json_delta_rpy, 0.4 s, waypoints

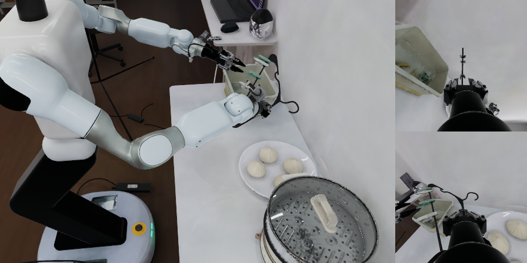R 759 83 188, 64 59 -49, 47 -81 -35, 6. L 672 265 265, 82 -51 -24, 3 -39 92, 43. Camera 357 -862 974, 8 72 -69, 99 -11 0

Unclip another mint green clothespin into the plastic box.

{"right": {"position": {"x": -0.1, "y": -0.2, "z": -0.2}, "rotation": {"roll": 0.0, "pitch": 0.0, "yaw": -0.1}, "grip": 0.00}, "left": {"position": {"x": 30.3, "y": -21.6, "z": -10.0}, "rotation": {"roll": -0.2, "pitch": 0.4, "yaw": -0.2}, "grip": 0.33}}
